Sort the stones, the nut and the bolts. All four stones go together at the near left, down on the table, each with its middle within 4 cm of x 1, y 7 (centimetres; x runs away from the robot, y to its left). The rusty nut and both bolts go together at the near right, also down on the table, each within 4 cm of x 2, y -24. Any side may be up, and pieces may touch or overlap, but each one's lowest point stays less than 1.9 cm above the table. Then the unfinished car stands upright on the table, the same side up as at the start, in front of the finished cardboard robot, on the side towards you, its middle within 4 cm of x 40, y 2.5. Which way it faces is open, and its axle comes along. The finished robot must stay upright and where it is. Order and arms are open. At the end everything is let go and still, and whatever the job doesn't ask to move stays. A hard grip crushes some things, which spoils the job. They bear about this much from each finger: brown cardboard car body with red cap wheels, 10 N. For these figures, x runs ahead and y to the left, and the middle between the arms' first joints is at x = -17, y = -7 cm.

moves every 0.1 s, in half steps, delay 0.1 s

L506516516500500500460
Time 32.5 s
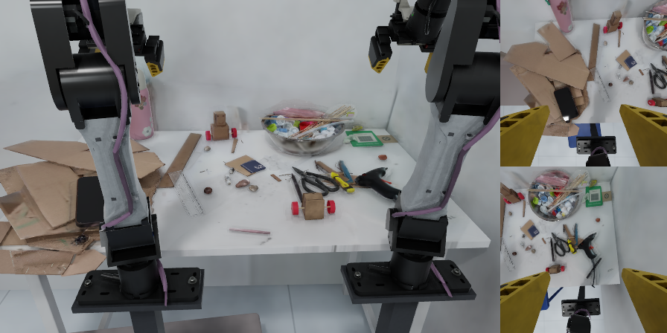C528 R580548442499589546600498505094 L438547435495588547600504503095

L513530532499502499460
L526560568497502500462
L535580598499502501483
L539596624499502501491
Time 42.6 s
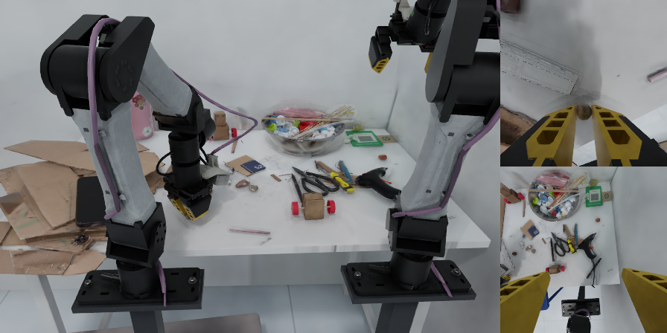C528 R580548442499589546600498505094 L464618416499600503576503436019

L496516493493502504490
L496516493493502504490
L496514493494502503490
L497508494
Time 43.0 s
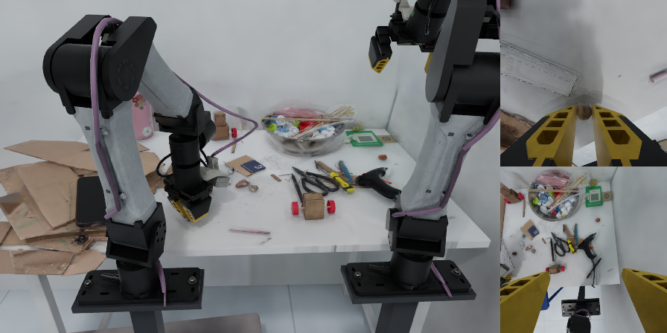C528 R580548442499589546600498505094 L464619416498600502576503435019

L497504497
hold
hold
hold
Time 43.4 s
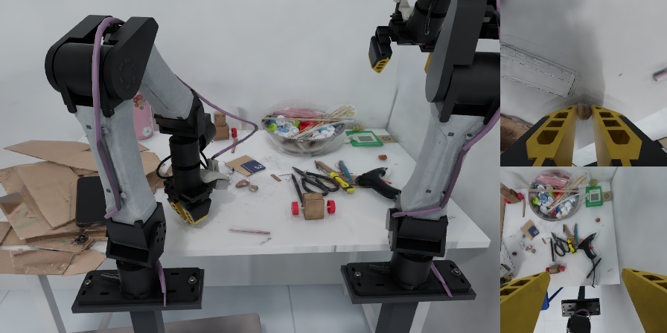C528 R580548442499589546600498505094 L464620415498600501575502434019

L500500500499500499520
L500500500500500500520
L503474500500500500515
L503450500
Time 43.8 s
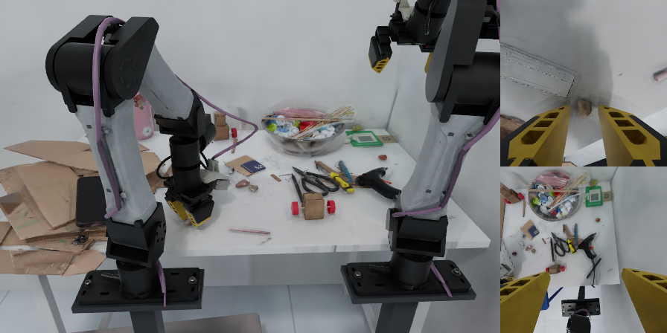C528 R580548442499589546600498505094 L464620415498600501575502434037

L534422507503508497500
L566404516507516493500
L614406518509532489500
L641416512509540486500
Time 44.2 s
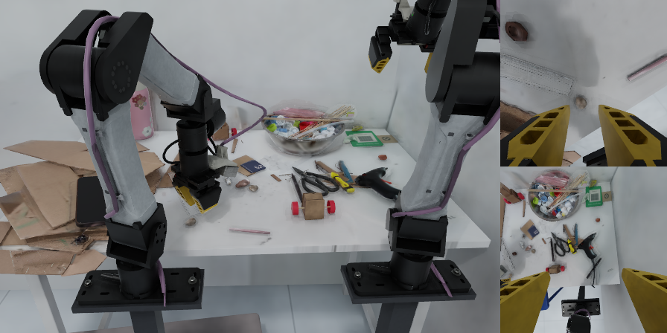C528 R580548442499589546600498505094 L470611418499600504569504428038

L661434511508546482500
L668448512507548480500
L669462517504550478500
L676468521504554475500
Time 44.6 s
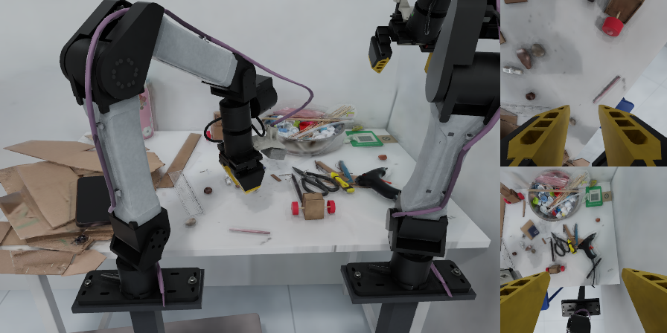C528 R580548442499589546600498505094 L495602421507599509546505411038

L660480522504556472500
L648492520506556471500
L604502513504546475500
L575508511503536476500
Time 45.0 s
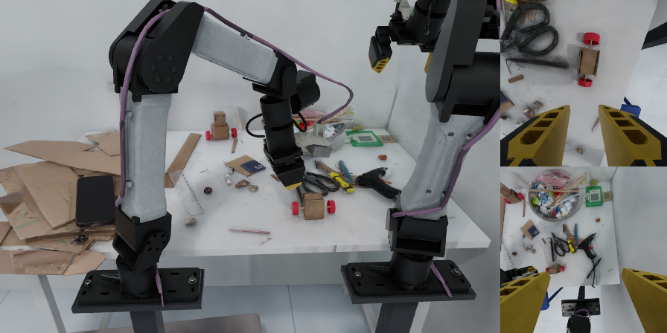C528 R580548442499589546600498505094 L517602425519598506521502402038

L548500508502524482500
L535492506502514485500
L527488506502508487500
L522490504501506489500
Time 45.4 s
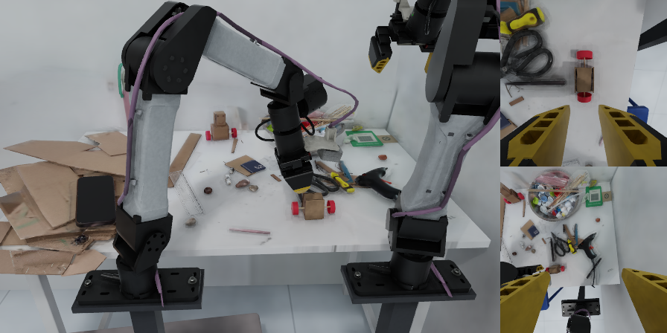C528 R580548442499589546600498505094 L521604426524597505510502401038

L521490502499504490500
L518490502500502492500
L515490502499502493500
L514492504
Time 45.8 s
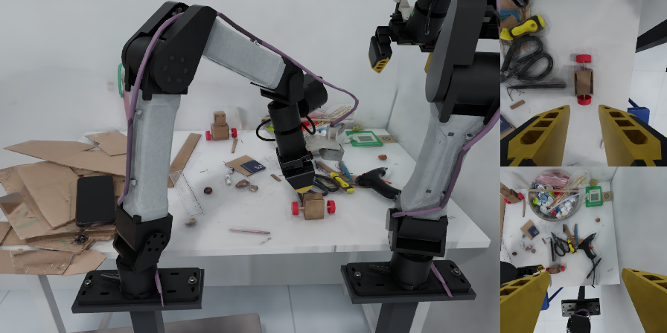C528 R580548442499589546600498505094 L522604426526597504508502400038

L511494503
L504498502
hold
hold
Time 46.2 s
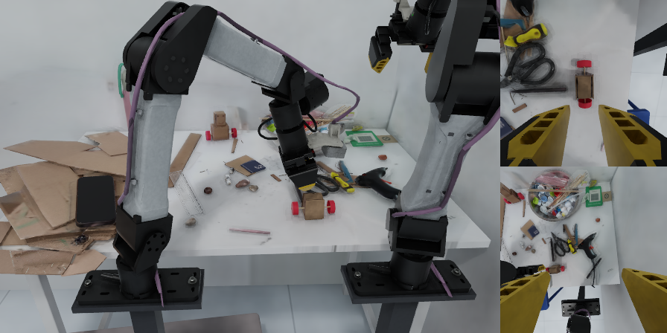C528 R580548442499589546600498505094 L524603427529596504508502400038

hold
L507520502500498500516
L515540502500498500516
L523558501500496500509
L524570497
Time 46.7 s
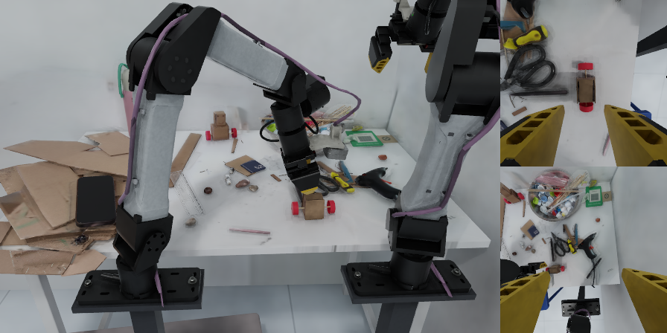C528 R580548442499589546600498505094 L526606428529596504507502400053

L516564497501494501500
L511552498501492501500
L507536502501492501500
L503528503501494501500
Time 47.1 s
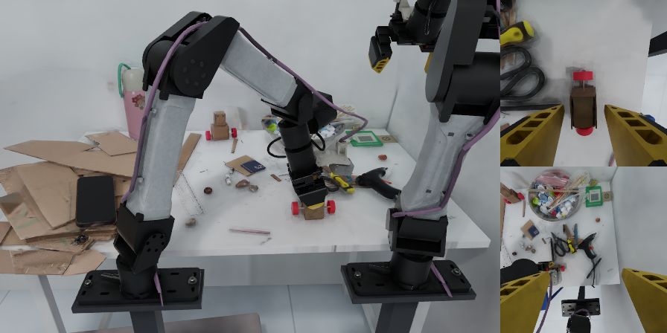C528 R580548442499589546600498505094 L530614427530595504508501400053

L496522501501494501500
L493518498501496504500
L489516497501496504500
L487516495500496506500
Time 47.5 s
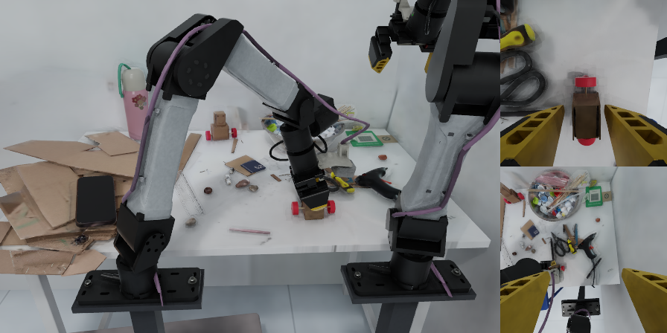C528 R580548442499589546600498505094 L531615428531595505508502400053

L487516495500496506500
L486516494498496507500
L487514495500496506500
L490508498
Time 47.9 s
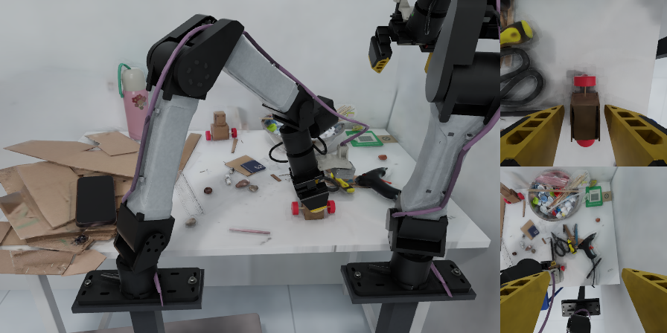C528 R580548442499589546600498505094 L530616427530595505509502400053

L494504500
hold
hold
hold
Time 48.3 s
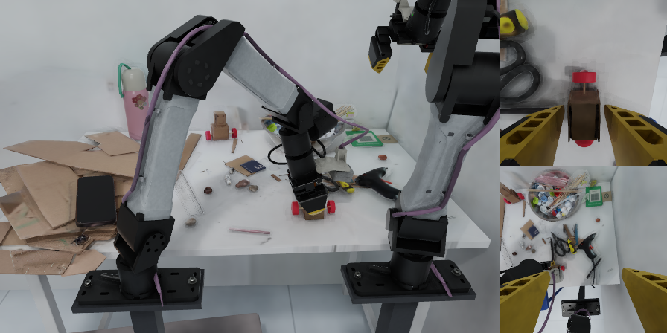C528 R580548442499589546600498505094 L529617427528596505510502401053

hold
L501498501500500500495
L501498501500500500495
L501498501500500500495
L501498501500500500495
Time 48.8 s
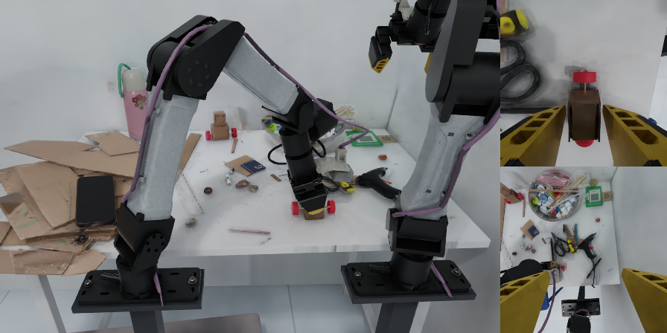C528 R580548442499589546600498505094 L529617427528596505510502401049

L503496500500500500495
L501498501500500500495
L501498501500500500495
L501498501500500500495
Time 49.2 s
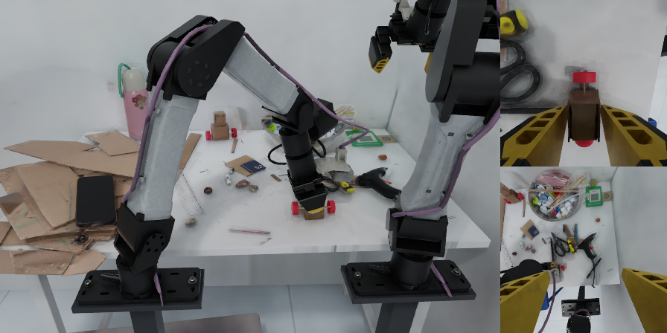C528 R580548442499589546600498505094 L529617427528596505510502401042

L501498501500500500495
L501498501500500500495
L500498500500500500495
hold
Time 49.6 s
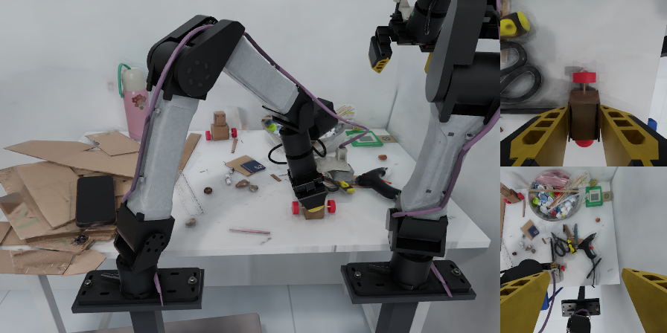C528 R580548442499589546600498505094 L530617427529596505510503401035

hold
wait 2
L500486500
L500472500
L501452501
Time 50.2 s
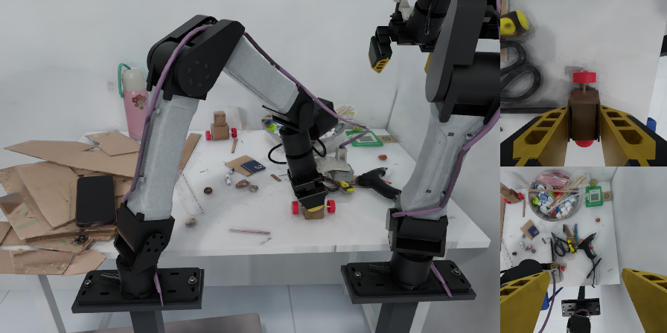C528 R580548442499589546600498505094 L529617427528596505510502401033

L500436500
L499446499
L497458497
L496470496
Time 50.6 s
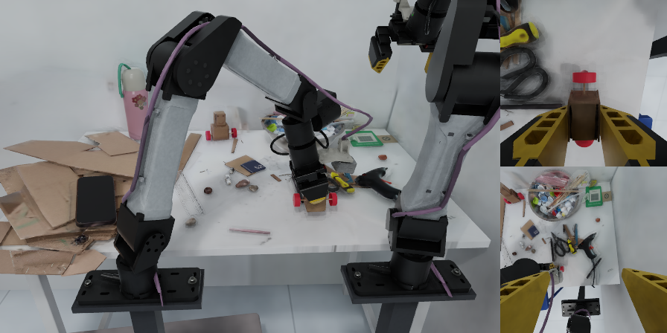C528 R580548442499589546600498505094 L530612427527596504510501401033

L497474497
L500472500503500494500
L501472501505500493500
L503476503503500494500
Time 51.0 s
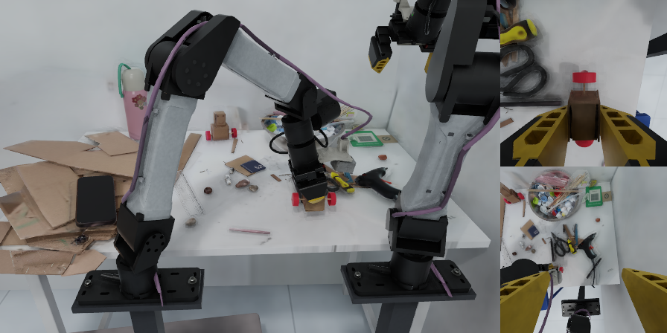C528 R580548442499589546600498505094 L529611427526596504510501401033

L501484501
hold
hold
hold
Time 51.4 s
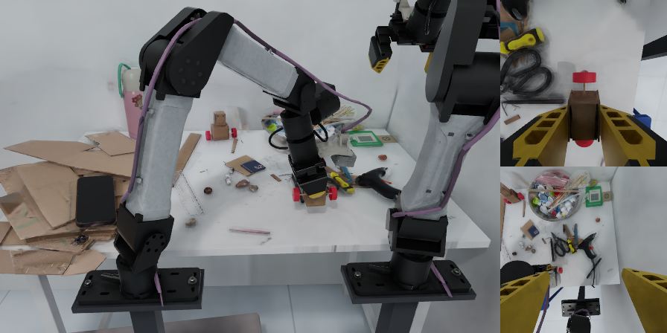C528 R580548442499589546600498505094 L530608427528596505510502401033

hold
L494488511
L486474521500498500500
L465466551501478499500
L443464577500460497500
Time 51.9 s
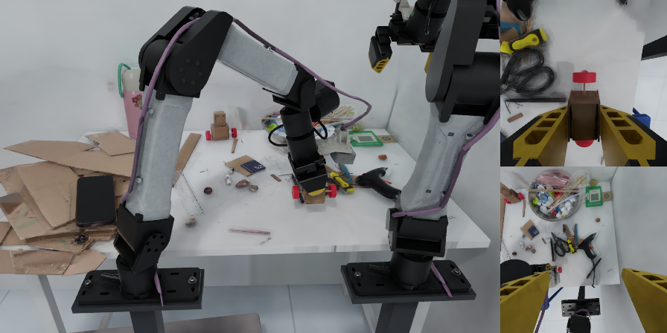C528 R580548442499589546600498505094 L529607428528596505511502401033

L415470609499436499500
L400474631499422501500
L393482644499412501500
L388496645497408503500
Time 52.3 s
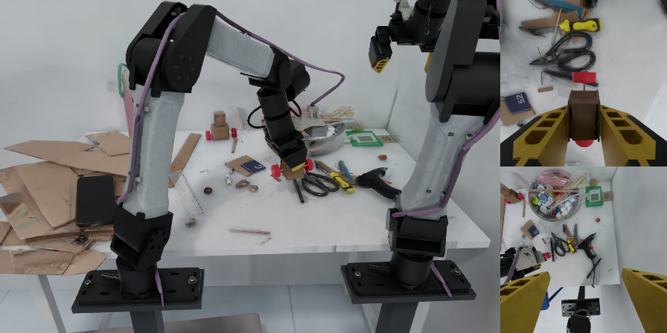C528 R580548442499589546600498505094 L519601442528595513537502407033

L387518643493406504500
L386536639490406507500
L386542639490404504500
L384542637490404504500
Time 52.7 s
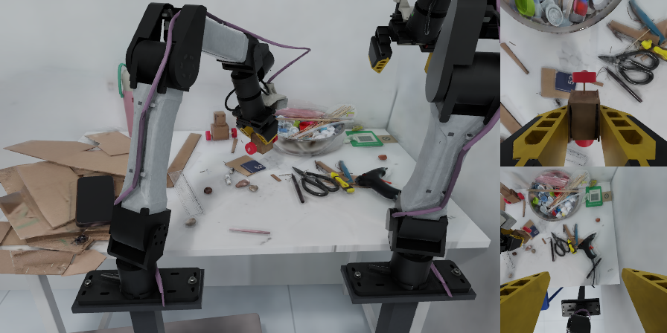C528 R580548442499589546600498505094 L501597468519594527579502439033

L383548639493400504500
L382554637493398504500
L396564611490410504500
L411572586488424505500
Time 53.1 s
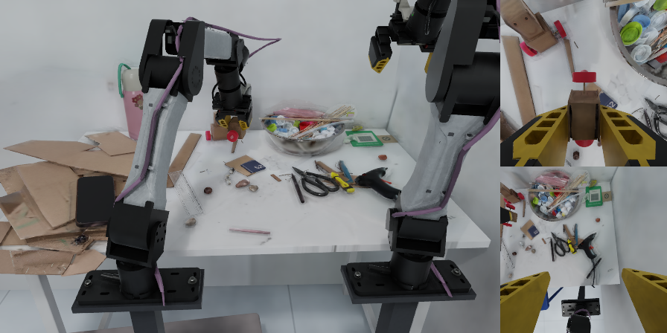C528 R580548442499589546600498505094 L486599492506594534599499484033

L435582548487450506500
L452592525487470506500
L469590504487486506500
L480584502491492505500
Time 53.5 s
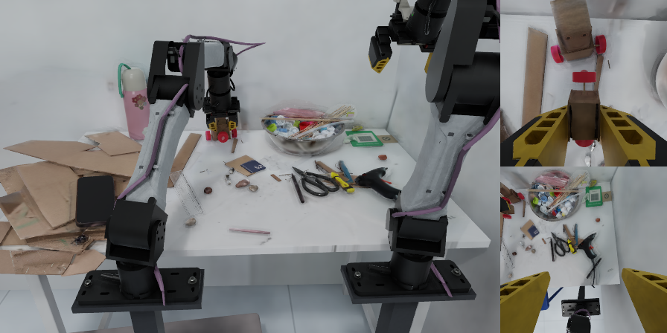C528 R580548442499589546600498505094 L478606502498595532600499508033

L486574502494494505500
L486572502494496505500
L486560502495496507500
L486554502497496506500
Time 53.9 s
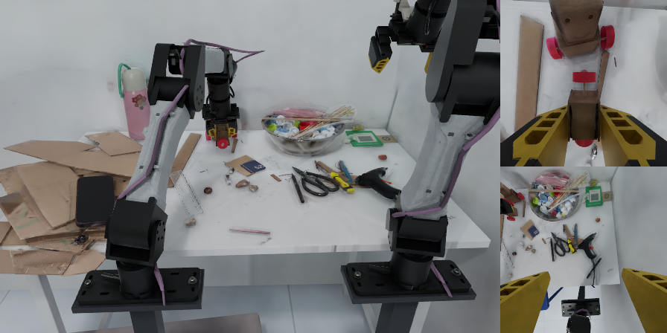C528 R580548442499589546600498505094 L478610502498595530600499510033

L486554499494496505500
L486552499494496505500
L486544502495496507500
L484544501495496507500
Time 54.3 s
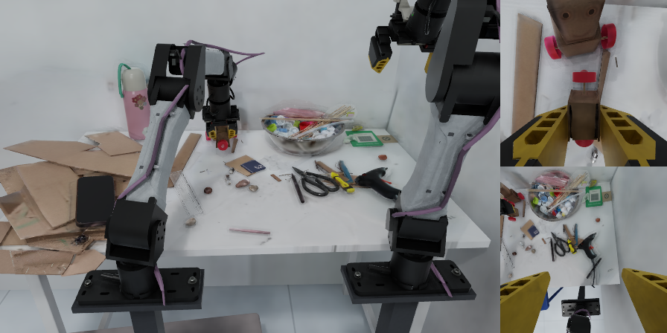C528 R580548442499589546600498505094 L478612502498595531600499510033

L486542499494496505500
L489532497496498504500
L493518498
L497504500
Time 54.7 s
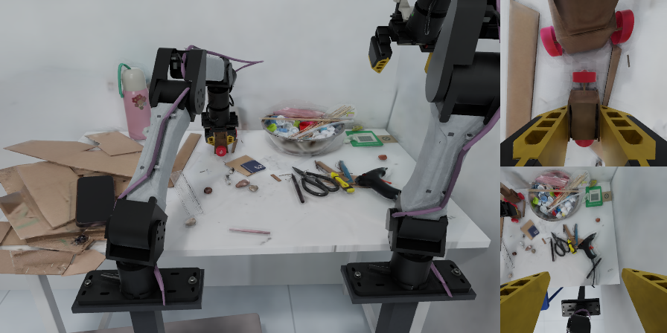C528 R580548442499589546600498505094 L476617502495596528599502511033

L501496501
hold
hold
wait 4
L501498499500500500520
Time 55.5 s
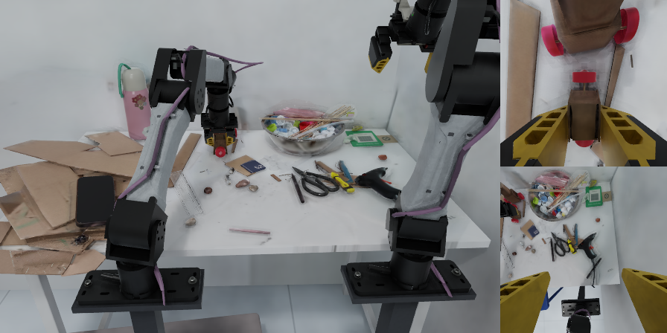C528 R580548442499589546600498505094 L476618502495596529599502512033

L501496499500500500520
L501496499500500500511
hold
L501474499
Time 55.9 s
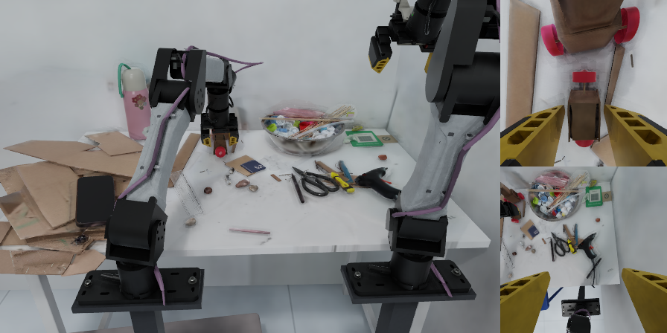C528 R580548442499589546600498505094 L476618502495596529599502511052

L501450499
L503412494
L505384490504502499500
L518406440489512499500
L531436385470522500500
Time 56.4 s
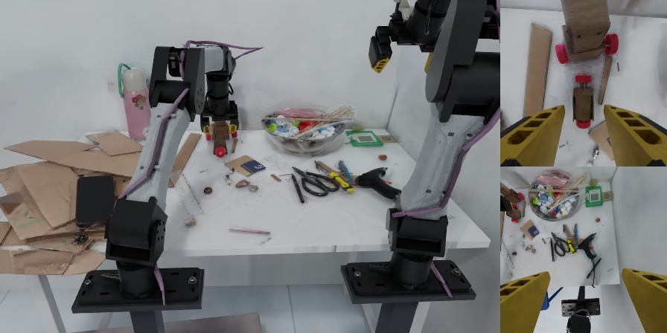C528 R580548442499589546600498505094 L476608503495595530599502511052

L547474349459532499500
L560506337458540498500
L553534362463536498500
L543548396470532497500
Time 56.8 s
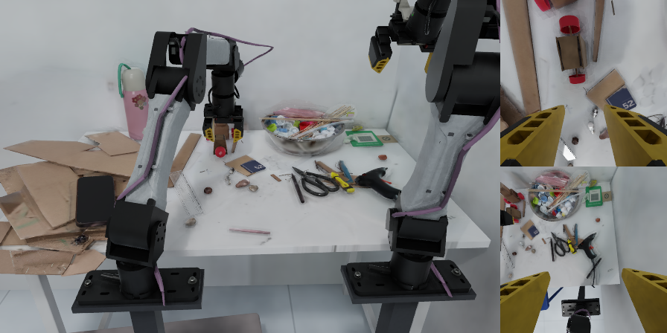C528 R580548442499589546600498505094 L480605485495599514600505500052

L528536445483522494500
L521520476493516493500
L513496496502510493500
L511488503503506492500
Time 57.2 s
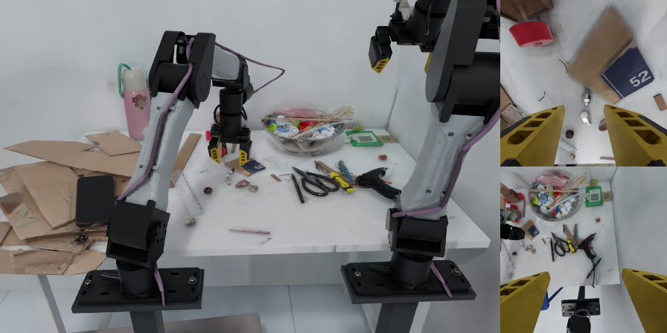C528 R580548442499589546600498505094 L484615472494600498599505486052

L508486500502504493500
L509484498500504494500
L507484496500504494500
L507484496
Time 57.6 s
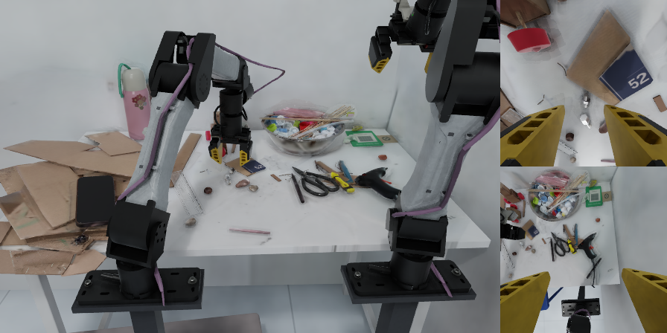C528 R580548442499589546600498505094 L485615472495600499599505484052

L506484497
L506484497
L503486500
L501488499
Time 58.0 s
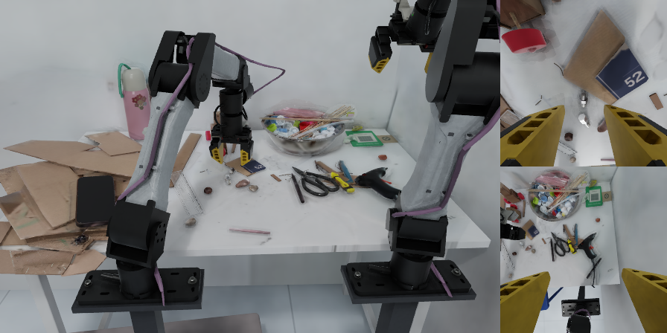C528 R580548442499589546600498505094 L485615472497600499599503483052

L500492500
hold
hold
hold
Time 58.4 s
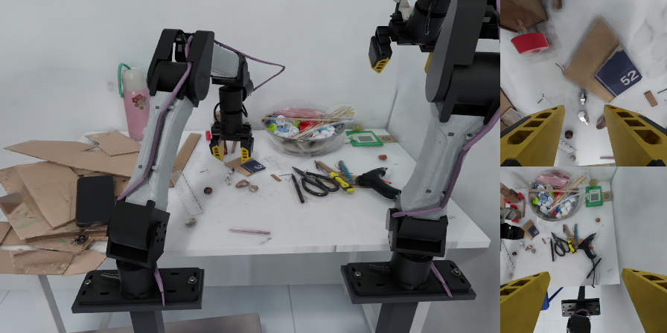C528 R580548442499589546600498505094 L486613472498600500599502483052

hold
hold
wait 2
L500516500500498500495
L499532499500498500495
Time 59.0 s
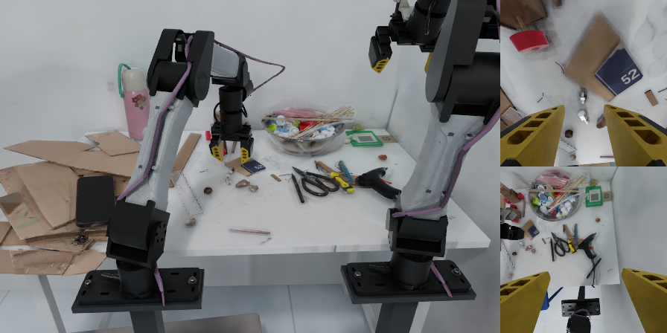C528 R580548442499589546600498505094 L485613472498600500599502483051

L497542497500500500495
L499548496500500500495
L500540500501500501495
L500534503503498500495
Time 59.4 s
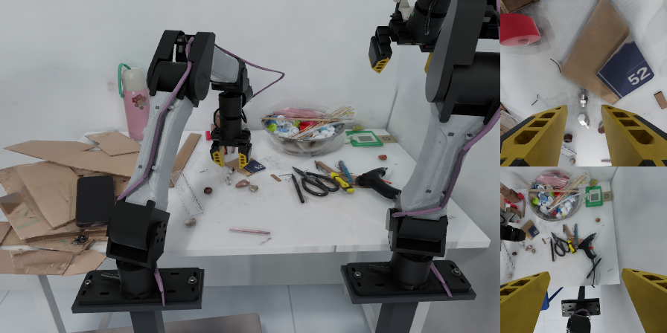C528 R580548442499589546600498505094 L485617471497600499599502483044

L500528503501498501495
L499524501500498500495
L499520501500500500495
L497520500499500501495
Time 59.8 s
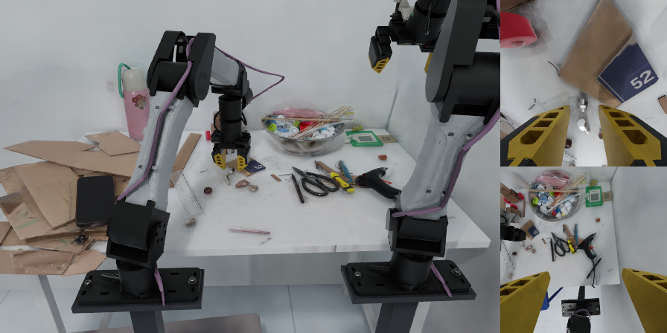C528 R580548442499589546600498505094 L485619471498600500599502483037

L499520499
L499520496
L499518496
L497518497
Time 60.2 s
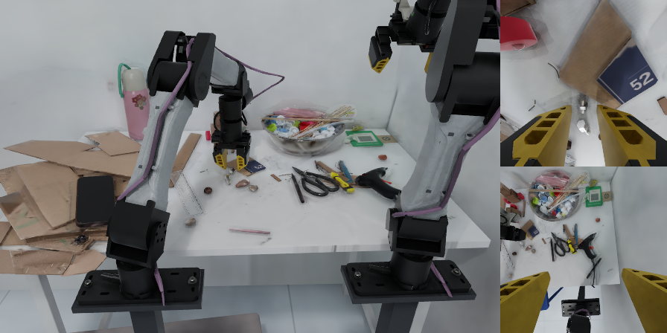C528 R580548442499589546600498505094 L485619471498600500599502483033

L499514499
L499512499
L499510499
L499506499
